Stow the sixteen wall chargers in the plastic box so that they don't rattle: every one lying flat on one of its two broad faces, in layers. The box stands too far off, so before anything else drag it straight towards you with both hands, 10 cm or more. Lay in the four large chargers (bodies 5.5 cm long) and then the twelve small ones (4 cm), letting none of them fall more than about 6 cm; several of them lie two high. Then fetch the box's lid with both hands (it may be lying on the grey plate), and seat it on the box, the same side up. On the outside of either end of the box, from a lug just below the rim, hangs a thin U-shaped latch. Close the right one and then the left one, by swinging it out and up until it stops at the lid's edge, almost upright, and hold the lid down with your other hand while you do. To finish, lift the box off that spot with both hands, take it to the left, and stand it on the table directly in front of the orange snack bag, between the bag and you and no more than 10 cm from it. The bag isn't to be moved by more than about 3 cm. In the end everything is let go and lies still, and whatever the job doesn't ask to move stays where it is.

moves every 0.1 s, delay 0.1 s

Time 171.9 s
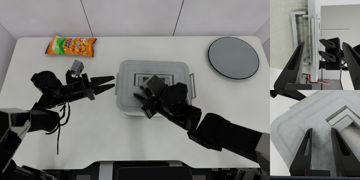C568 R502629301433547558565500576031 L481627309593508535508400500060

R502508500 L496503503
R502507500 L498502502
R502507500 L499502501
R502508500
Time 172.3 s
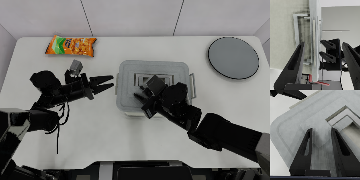C568 R502629301433547558565500576031 L480627310593508536509400500060

R502507500
R502507500
R501507500
R502507500
R502508500 L496501500
R502508500 L491502500
R502508500 L491506500
R502508500 L493510501
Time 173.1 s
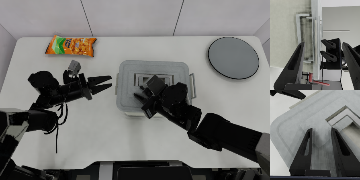C568 R502629301433547558565500576031 L478628310593508536509400500060

R502508500 L499514500
R502508500 L502516500
R502508500 L510513500
R502508500 L516509500
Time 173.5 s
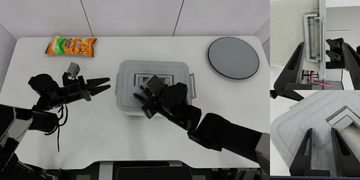C568 R502629301433547558565500576031 L477632310593508537509400499060

R502508500 L521505498
R502508500 L522502497
R502508500 L519501498
R502508500 L516500498
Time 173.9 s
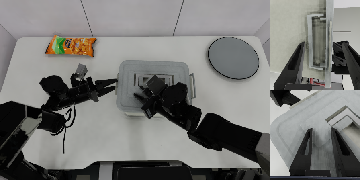C568 R502629301433547558565500576031 L484634310593509537509400500060

R502508500 L510497499
R502508500 L506495499
R502508500 L502493499
R502508500 L502491499
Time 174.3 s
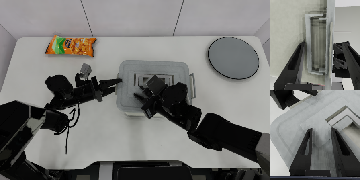C568 R502629301433547558565500576031 L487634310593509536510400501060

R502508500 L502492499
R502508500 L502494499
R502508500 L502495499
R502508500 L502495499
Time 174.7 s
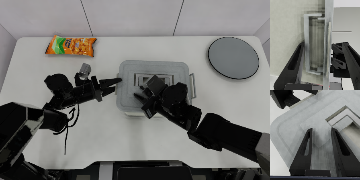C568 R502629301433547558565500576031 L486633310593510536510401502060

R502508500 L502495499
R502508500 L502495499
R502508500 L502495499
R502508500 L501495499
R502508500 L501496499
R502508500 L501496499
R502508500 L501496499
R502508500 L501496500
R502508500 L501496500
R502508500 L501497499
R502508500 L501497499
R502508500 L501497500
R502508500 L501497500
R502508500 L501497500
R502509500 L501498500
R502508500 L501498500
R502508500 L501498500
R502508500 L501498500
R502508500
R502508500
R502508500
R502508500 L498498500
R502508500 L497498500
R502508500 L494498500
R502508500 L492497500
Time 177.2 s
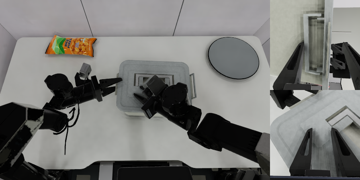C568 R502629301433547558565500576031 L487633310593510536510401503062

R502508500 L490496501
R503509501 L489496502
R503508501 L489495502
R504509502 L488495504502497500500
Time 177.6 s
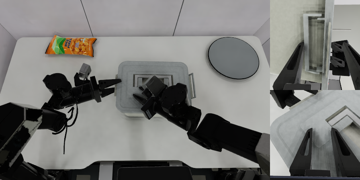C568 R501629300432547557564501577031 L486633309594510534510401503062

R504509502499502498500 L487495504502497500500
R505509502498502498500 L486495505502497500500
R505510502498502497500 L486495505501497500500
R505510502498502497500 L487495506502496500500
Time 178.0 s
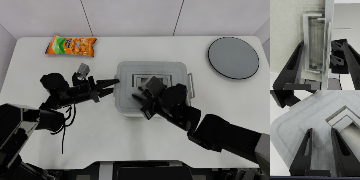C568 R500629300431546556564501577031 L485632308594510532509401504062

R506510502498502497500 L487493507502496500500
R506511503498502497500 L487492507502496500500
R506511503498502497500 L488491507503496500500
R506511502498502497500 L490490506503496500500
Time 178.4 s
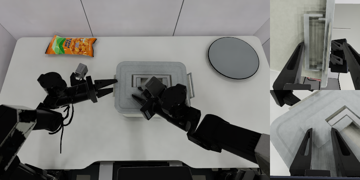C568 R500629300431545556564501577031 L483632308594511532510401505062

R506511502498502497500 L491491506503496500500
R506512502497502497500 L493492505504497499500
R505512501497501496500 L494493504503498499500
R505513501497501496500 L494495504503498500500
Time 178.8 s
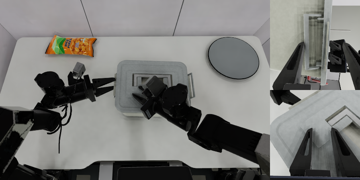C568 R501628301432545558565501576030 L481631309593510534509401504062

R505513501497501496500 L495497503
R504513500497501496500 L497498502
R502508501 L499506500497499501500
R502508501 L498521500491499502500
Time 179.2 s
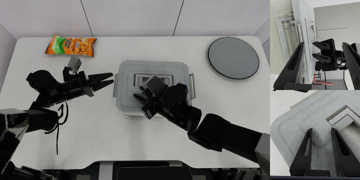C568 R502629301433547557565501576030 L481623310593504536507401493061

R502508501 L499519501493499502500
R502508501 L499513502495499502500
R502508501 L499506501
R502508501 L499502501
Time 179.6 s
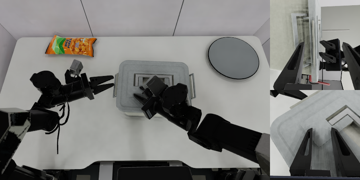C568 R502629301433547557565501576030 L480627310593508535509400500061

R502508501
R502508501
R502508501
R502508501
R502508501 L496500500
R502509501 L492500500
R502509501 L491504500
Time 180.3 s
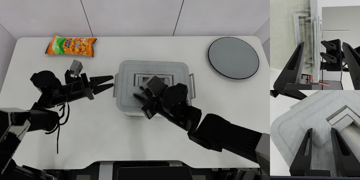C568 R502629301433547557565501576030 L480628310593509536509400500061

R502508501 L492509500
R502509501 L497513500
R502509501 L501515500
R502509501 L509512499
